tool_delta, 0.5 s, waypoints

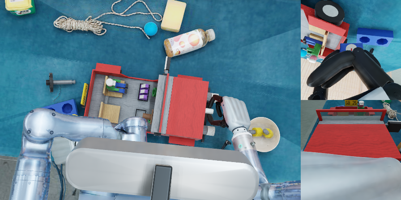R 186 991 133, -86 50 12, 14 0 99, 16, tips -28 100 106, -50 113 131, -53 87 95, -55 85 65, -70 83 53. L -234 966 59, -2 78 63, -96 16 -23, 40, tips 23 97 120, 45 125 139, 38 76 82, 48 74 63, 62 70 51. Camera 1112, 0 99 17, 100 0 0

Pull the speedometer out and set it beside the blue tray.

R500500500500500500484t500500500i500499500 L559543543482497500460t500500500
